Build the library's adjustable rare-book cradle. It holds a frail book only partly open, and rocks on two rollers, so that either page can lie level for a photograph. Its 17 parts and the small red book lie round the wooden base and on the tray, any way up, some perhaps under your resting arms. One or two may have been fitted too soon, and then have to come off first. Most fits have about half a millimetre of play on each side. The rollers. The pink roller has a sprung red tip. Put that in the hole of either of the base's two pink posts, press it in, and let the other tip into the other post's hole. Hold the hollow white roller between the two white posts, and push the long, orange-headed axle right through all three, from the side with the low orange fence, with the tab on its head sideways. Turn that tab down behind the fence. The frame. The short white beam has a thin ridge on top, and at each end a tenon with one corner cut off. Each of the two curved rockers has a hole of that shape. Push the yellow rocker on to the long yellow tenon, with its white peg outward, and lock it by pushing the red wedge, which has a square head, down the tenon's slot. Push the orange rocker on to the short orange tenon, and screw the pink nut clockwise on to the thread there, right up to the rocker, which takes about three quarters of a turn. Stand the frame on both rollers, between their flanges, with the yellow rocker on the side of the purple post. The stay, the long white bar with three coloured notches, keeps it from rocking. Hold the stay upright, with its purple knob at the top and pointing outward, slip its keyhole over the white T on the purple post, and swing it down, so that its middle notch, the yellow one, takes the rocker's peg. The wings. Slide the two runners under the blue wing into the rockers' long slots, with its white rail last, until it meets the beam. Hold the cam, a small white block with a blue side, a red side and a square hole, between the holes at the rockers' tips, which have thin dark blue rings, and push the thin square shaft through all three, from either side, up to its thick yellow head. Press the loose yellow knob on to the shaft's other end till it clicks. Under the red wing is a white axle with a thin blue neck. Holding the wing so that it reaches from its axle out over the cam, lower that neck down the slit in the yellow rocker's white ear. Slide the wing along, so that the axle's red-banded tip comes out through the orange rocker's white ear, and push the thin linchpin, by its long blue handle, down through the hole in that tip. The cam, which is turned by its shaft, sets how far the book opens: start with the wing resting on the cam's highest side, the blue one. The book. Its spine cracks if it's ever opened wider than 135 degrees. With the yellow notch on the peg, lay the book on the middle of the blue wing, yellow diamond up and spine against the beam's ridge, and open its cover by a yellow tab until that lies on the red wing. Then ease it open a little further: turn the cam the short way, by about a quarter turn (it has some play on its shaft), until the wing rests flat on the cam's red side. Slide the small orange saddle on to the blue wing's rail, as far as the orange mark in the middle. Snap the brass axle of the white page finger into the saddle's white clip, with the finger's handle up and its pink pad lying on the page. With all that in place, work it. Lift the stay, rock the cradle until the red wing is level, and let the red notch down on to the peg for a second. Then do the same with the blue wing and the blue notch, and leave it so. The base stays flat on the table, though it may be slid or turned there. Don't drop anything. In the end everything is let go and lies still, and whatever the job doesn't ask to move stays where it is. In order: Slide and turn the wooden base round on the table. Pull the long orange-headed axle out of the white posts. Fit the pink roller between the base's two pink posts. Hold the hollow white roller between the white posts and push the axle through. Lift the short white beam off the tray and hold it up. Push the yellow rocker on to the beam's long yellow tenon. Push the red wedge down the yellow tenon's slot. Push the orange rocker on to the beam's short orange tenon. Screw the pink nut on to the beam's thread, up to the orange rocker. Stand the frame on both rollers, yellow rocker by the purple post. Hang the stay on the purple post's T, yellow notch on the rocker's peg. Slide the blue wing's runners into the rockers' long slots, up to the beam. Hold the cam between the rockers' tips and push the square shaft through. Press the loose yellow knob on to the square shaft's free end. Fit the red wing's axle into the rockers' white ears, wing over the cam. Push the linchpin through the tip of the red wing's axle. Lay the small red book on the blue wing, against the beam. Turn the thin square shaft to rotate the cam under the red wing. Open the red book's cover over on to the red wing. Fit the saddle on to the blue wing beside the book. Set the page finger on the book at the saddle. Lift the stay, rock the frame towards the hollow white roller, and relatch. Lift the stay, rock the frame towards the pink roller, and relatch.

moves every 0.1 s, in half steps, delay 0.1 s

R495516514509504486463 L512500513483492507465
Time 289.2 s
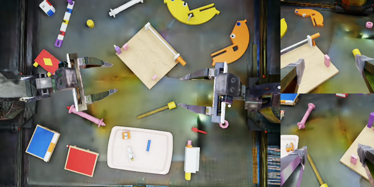C588 R519655256408539506510510599063 L478659266595529515516498401063

R491534529519508471463 L525502524468486514465
R489550545531510450477 L540492548441470524479
R490560554534514435495 L548482562421456531500
R499574560537518428500 L537476564416448531500
R508582561543516427500 L523474565425446533500
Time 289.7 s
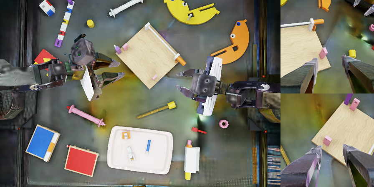C588 R519669267428565524517483597026 L484661274584551516540462416029

R511580566549512432500 L507480564433444534500
R511576569551512438500 L498484561430440534500
R504560564550508453500 L487496554430436534500
R499544556548506465500 L482506553432432532500
R491522539538502477500 L476522545435430533500
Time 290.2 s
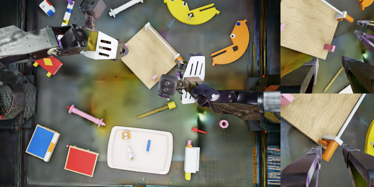C588 R525690282470578555508444583026 L483661287557581513581446477029

R486508525528498487500 L475530540438430533500
R485494513516498498500 L473540537440428536500
R487488502507498502500 L470546534441426538500
R486484498504500505500 L473546527449432535500
R486484498502500506500 L475544521455440533500
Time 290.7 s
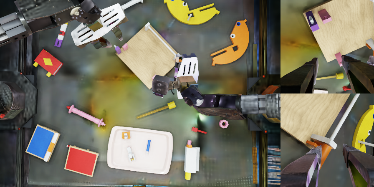C588 R525695287479572566501432573026 L476673295527596493585480549029

R488484497 L490540507473464520500
R488484497502500506500 L502536496489484508500
R490486497 L508516494
R493490498 L504502495
R497492500 L502494493
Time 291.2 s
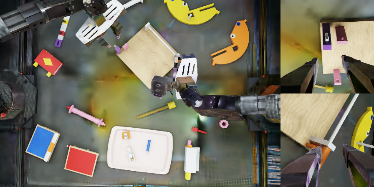C588 R524694287478571567501431573026 L474682297518597483572499569029

R497494500 L501494492
R497494500 L502492493
L502492493
L502492493
L501492494
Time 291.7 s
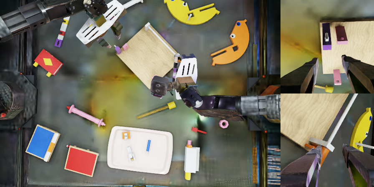C588 R524693287477570567502431573026 L474683297518597483572499569029

L500494497
L500494500
L500494500
hold
hold
